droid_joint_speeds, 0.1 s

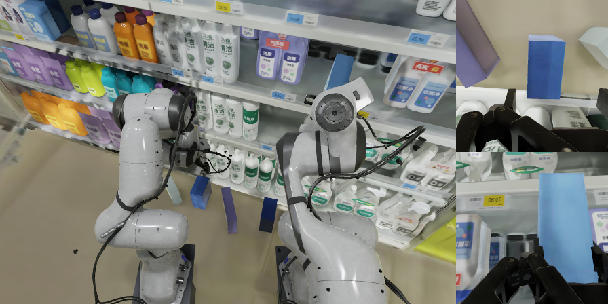R joints -5 -81 7 -163 -9 130 23, 324 -278 937, 73 -25 -63, 36 93 4, 49. L joints -3 44 -2 -130 6 173 4, 483 203 306, -2 -1 -100, 26 97 -1, 89. Camera -319 -20 1559, 60 4 -80, 3 -100 -3

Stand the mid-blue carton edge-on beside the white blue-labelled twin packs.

[-0.17, 0.03, -0.36, 0.10, -0.11, 0.01, -0.35, 0.90, 0.00, 0.08, 0.00, 0.06, 0.00, 0.02, 0.01, 0.00]
